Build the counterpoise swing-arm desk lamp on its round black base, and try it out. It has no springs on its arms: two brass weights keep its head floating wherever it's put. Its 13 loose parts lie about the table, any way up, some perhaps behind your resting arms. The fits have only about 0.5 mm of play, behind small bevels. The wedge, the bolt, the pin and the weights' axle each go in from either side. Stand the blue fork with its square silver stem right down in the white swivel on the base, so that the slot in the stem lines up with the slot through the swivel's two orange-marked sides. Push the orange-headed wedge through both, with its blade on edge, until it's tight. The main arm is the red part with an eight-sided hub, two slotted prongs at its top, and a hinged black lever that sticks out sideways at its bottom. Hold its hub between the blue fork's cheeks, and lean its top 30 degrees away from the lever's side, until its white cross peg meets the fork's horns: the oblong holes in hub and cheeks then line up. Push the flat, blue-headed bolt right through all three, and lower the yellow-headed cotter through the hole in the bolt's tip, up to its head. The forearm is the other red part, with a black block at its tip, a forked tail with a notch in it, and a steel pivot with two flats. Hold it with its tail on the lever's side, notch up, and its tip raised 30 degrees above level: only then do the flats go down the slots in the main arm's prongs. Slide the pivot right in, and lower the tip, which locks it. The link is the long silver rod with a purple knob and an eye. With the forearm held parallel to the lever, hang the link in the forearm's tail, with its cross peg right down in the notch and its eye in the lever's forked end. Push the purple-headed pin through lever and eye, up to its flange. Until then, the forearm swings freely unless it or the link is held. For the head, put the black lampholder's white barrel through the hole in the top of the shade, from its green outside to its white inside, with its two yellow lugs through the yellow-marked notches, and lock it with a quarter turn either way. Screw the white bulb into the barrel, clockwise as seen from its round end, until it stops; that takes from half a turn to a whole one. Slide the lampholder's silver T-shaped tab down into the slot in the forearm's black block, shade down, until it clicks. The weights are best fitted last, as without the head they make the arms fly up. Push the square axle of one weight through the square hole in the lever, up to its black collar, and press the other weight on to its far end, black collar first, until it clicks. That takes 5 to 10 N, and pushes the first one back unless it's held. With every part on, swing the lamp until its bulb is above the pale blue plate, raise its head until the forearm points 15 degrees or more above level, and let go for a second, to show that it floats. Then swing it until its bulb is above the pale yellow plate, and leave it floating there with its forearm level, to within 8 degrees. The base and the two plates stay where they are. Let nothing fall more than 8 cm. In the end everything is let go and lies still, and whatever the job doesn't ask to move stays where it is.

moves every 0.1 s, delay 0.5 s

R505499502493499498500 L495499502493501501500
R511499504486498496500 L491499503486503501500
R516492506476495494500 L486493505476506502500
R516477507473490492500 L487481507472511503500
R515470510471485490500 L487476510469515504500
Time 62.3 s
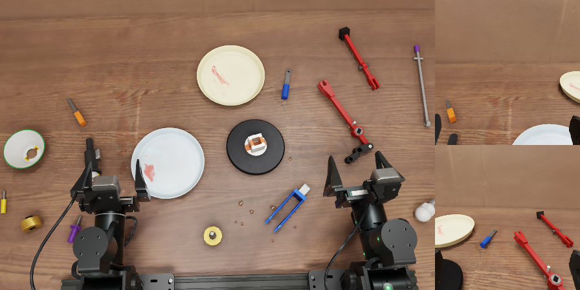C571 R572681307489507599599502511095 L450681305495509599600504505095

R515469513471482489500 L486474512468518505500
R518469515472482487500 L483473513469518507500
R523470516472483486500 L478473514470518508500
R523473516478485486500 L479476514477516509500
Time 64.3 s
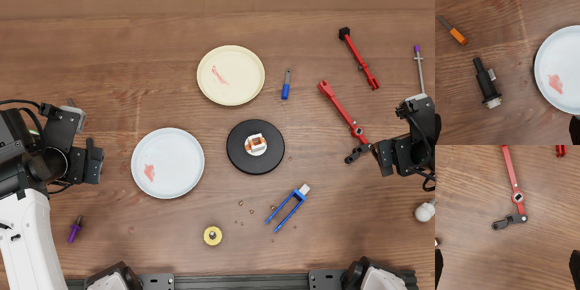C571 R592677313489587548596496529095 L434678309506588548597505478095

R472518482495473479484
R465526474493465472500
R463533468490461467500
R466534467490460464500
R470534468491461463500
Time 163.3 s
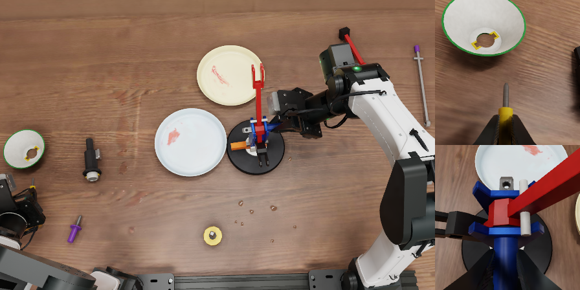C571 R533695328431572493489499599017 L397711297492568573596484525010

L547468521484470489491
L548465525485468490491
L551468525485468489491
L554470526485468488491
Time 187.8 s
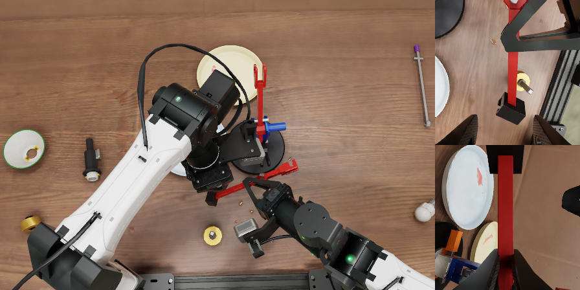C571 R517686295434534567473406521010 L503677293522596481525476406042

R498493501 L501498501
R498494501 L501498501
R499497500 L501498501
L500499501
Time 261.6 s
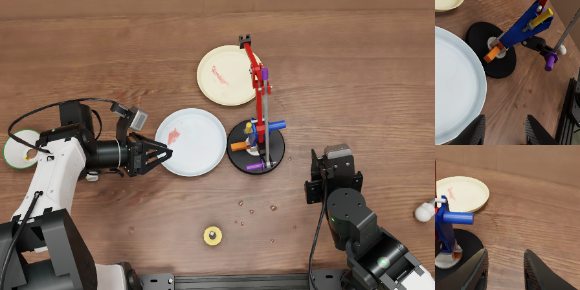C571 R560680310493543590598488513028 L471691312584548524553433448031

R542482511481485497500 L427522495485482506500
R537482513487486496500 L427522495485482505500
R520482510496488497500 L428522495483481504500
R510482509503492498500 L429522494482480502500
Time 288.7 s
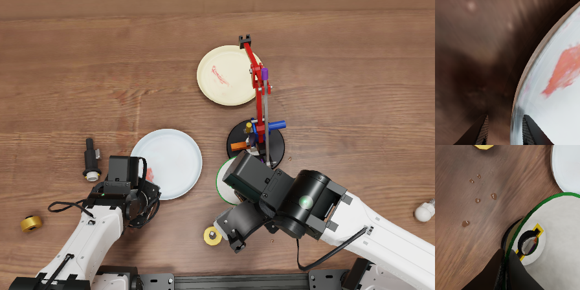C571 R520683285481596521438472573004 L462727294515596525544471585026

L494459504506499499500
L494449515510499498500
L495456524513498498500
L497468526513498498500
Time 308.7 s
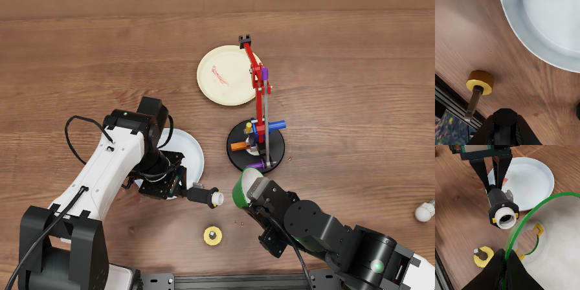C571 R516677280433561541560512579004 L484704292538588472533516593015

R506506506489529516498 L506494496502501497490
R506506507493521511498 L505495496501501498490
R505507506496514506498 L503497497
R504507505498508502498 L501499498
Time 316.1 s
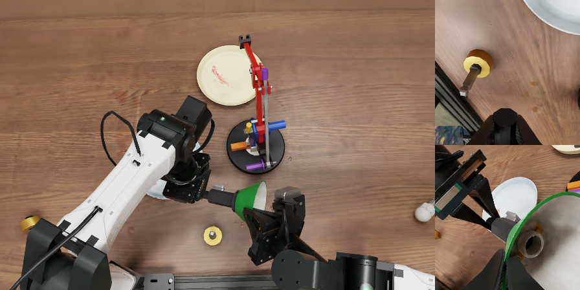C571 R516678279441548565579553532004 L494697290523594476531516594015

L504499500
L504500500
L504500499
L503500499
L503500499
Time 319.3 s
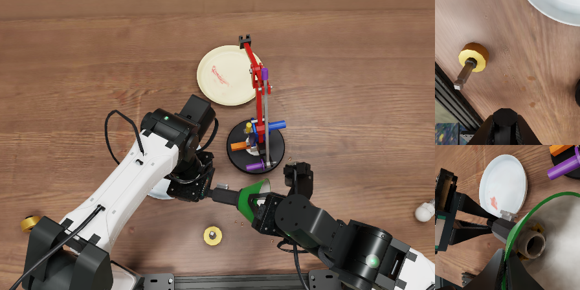C571 R519676285443570543572568485004 L496697291526594476531515594015

R501508506463511512498 L500500498
R502508505463511511498 L501500498
R501508504467510510498 L501500498
R501507503472509509498 L501500498
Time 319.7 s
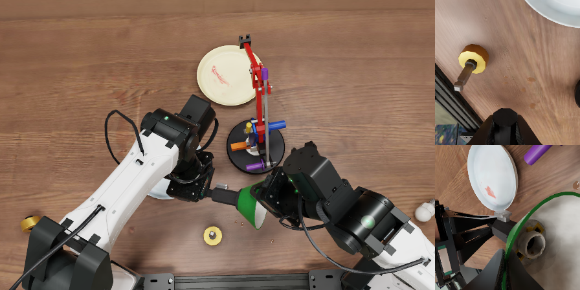C571 R520678289439576524561564454004 L495697291525594477531515594015

R500505501481506506498 L501500498
R499502500489504503498 L502500498
R499501500494502501498 L502500498
R500501500495502501498 L502500498
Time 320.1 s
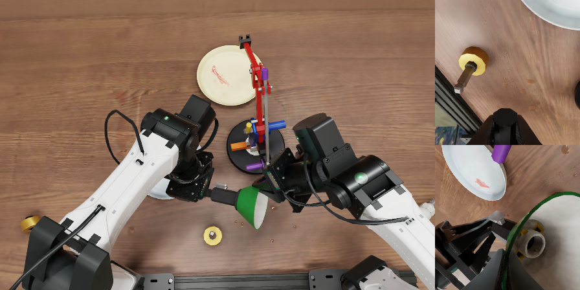C571 R521681292431573501546544423004 L495697291524594477532515594015

R499500501496502501498
R499500501496502501498
R499500501497501501498
R499500501497501501498
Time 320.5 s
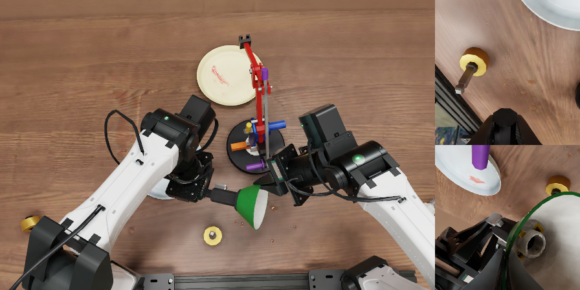C571 R522682292428570495541536416004 L495697291524594477532515594015

R500500500499501500498 L500499500
R500500500500500500498 L499500500
R500500500500500500518
R500500500500500500518
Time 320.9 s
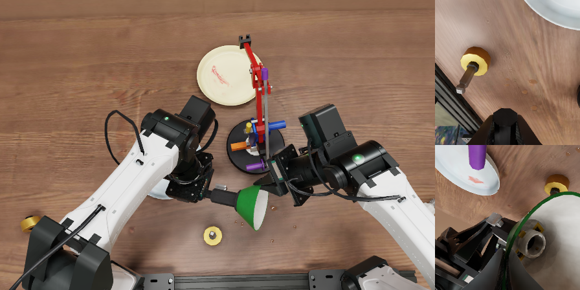C571 R522682292428570495541535416004 L495697291524594476532516593015

R501500500500500500512 L497500501
R502502500 L490502505503499505490
R502502500 L490503505503499505490
R502502500 L490503505503499505490
R510494501 L491502505503499505490
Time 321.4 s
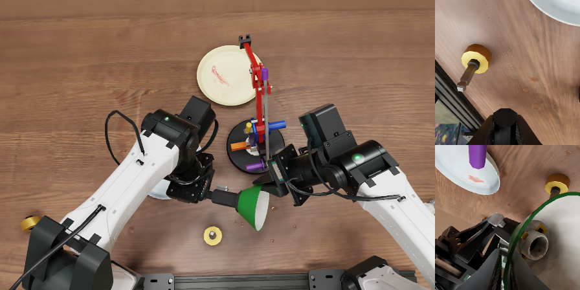C571 R522682292428569494541535416014 L496697290526593474533516593015

R517487501 L491502505503499505490
R524478503 L492502504502499504490
R527472504504499501500 L494502503501499503490
R526484509510499500540 L490497496505499499490
R524498514515498498540 L485492491508498495490
R527509513517499495520 L484484489512498491490
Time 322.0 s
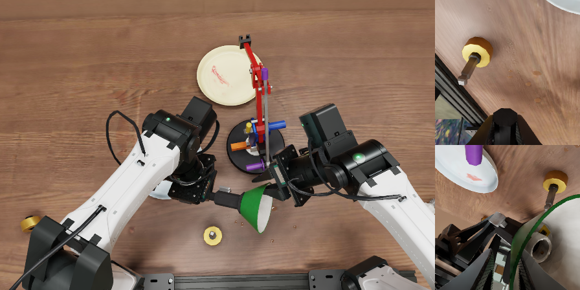C571 R523681292428569493540533415020 L497697289527593474534516593015

R531515513518500492500 L487480492515499489490
R543525512520502487500 L494479499516500487490
R553533512521504483500 L500478504517500485490
R566539512523505476500 L505478509516500484490
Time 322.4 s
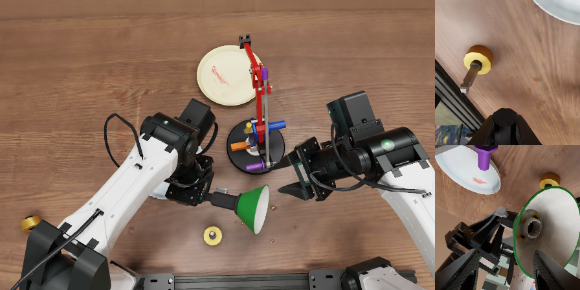C571 R531675294429570496538534414051 L494697288525594477533514593015

R574542510524505472500 L507478510515501484490
R580543504522504467500 L511479514514501484490
R583544498519504464500 L514480516513501485490
R583543489514504460500 L517483517510502487490
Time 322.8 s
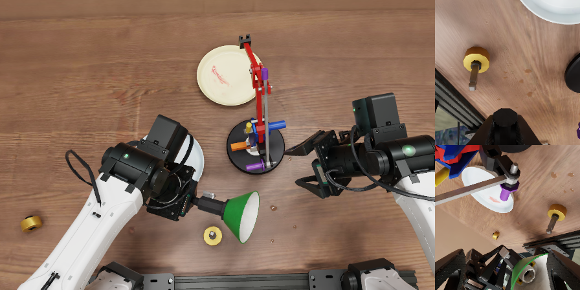C571 R541677300433573514538549422062 L489690287536593497532491594015

R583542482510504459500 L518486516507502489490
R582541473504504458500 L518489516505501491490
R580540466499505457500 L517492516503501492490
R576539456493506457500 L513497509499501494490
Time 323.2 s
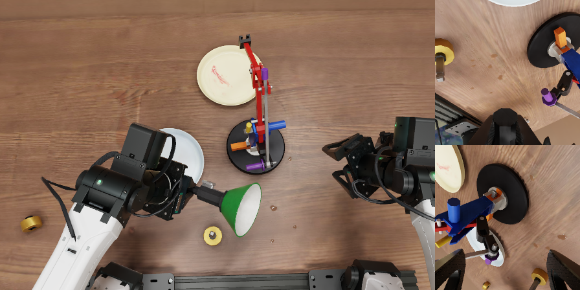C571 R564686306455579541543560432062 L491682292550585517528465589015

R573538449489507458500 L509500503496500495490
R565536444484508461500 L507499501496500496490
R557535441480508465500 L507499501497500496490
R539536455481505476500 L507499501497500497490
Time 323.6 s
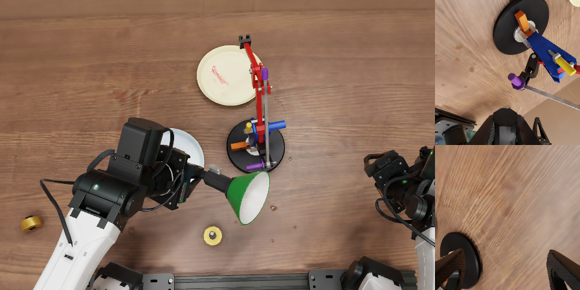C571 R590696303492582557558551436062 L495677299558577528525450583015

R526537469484503485500 L506499500497500497490
R511531480487501494500 L505499500497501497490
R501525482489501499500 L505498500
R499517486493501499500 L503497500
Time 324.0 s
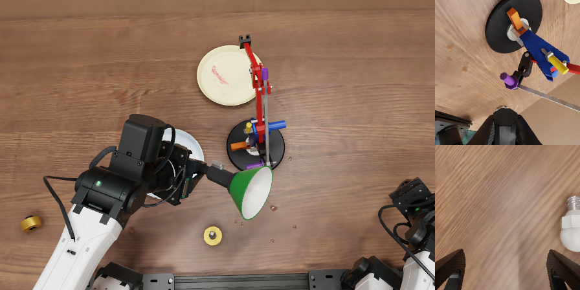C571 R613704290532579553565523427062 L496677300559575529524449583015

R499514488495501499500 L502497501
R498514488495501500500 L501497502
R498513489495501500500 L500497502
R499510492496501500500 L500497501
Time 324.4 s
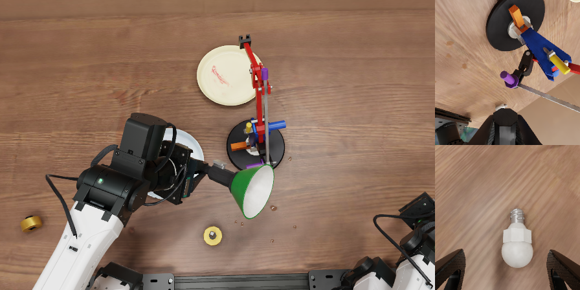C571 R622710284547576544565504424062 L497677300561575527523451584015

R499506495 L500497501
R500502497 L500497502
L500498501
hold
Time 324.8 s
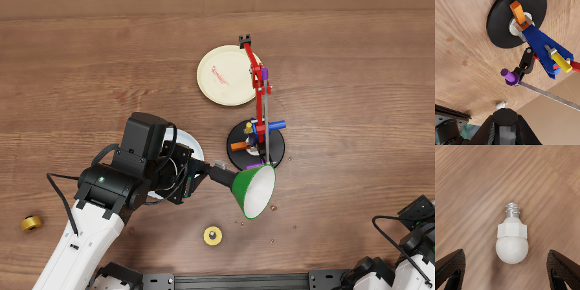C571 R622712282547578542565502424062 L498677300562574526523452584015

hold
hold
R503510504
R506520509501501500500
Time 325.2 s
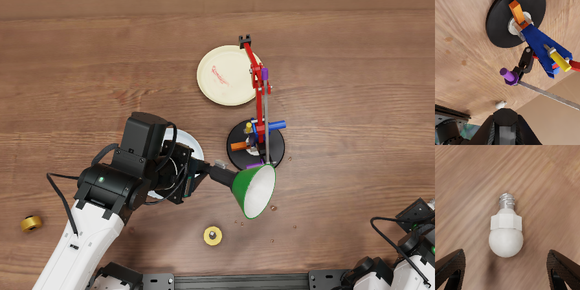C571 R621714280548579539564499423062 L498677300562574526523451584015

R507527508
R505531504499502502500
R504524504
R502520503499501503500
R500511502
R499506501
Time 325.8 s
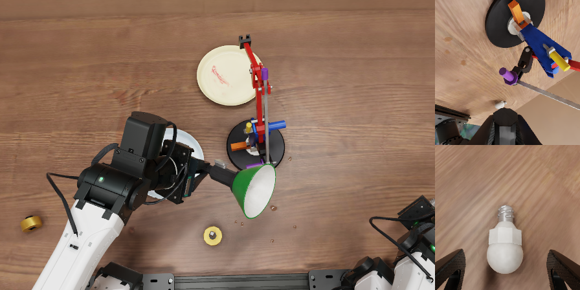C571 R625718283550576541564499423062 L498677300562574526523451584015

R499501502
R499501502
R499501502
R499501502
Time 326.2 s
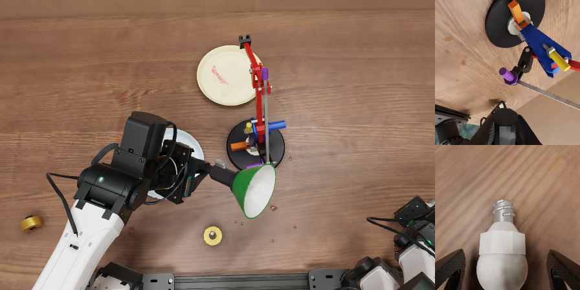C571 R626725284549578539564498423062 L498677300562574526523451584015

R499501502
hold
hold
R499499501501500500460
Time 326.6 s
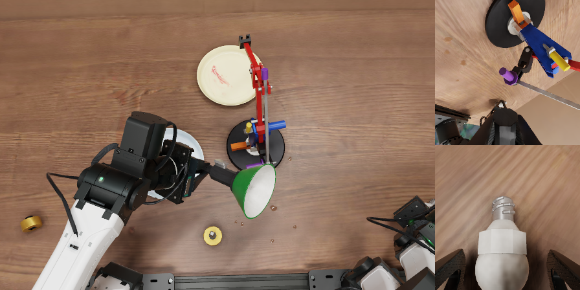C571 R626725284549578539564498423062 L498677300562574526523451584015

R500499501501499500460
R500499501500499500460
R500499501500499500466
R500499501500499500466
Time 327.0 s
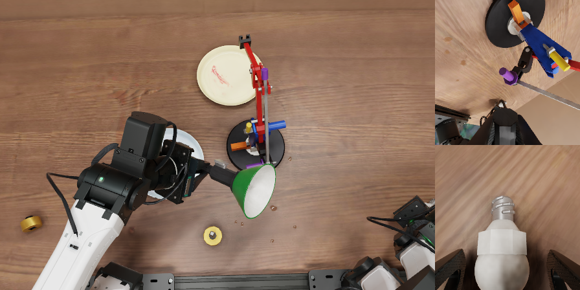C571 R626725284549578539563499422062 L498677300562574526523451584015

R500499500500499500466
hold
hold
hold
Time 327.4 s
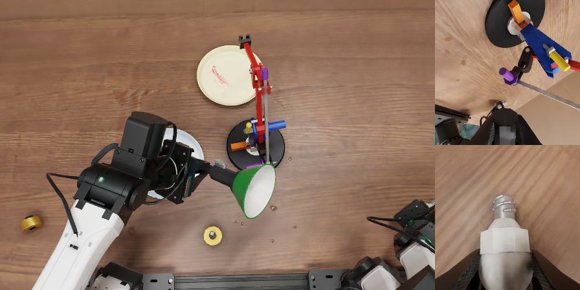C571 R626725284549578539563499422036 L498677300562574526523451584015

hold
hold
hold
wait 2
R500486500
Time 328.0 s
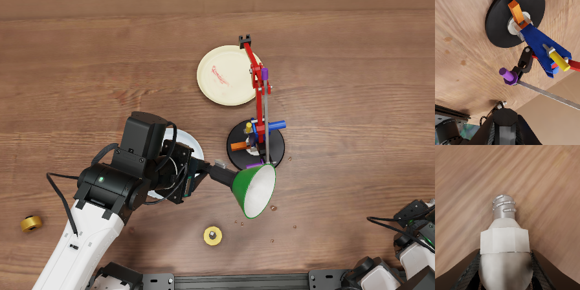C571 R625725284548578539563500423036 L498677300562574526523451584015

R498473499
R489451501500493497490
R484430507500486494490
R473421512500475492490
R464424514498468491490
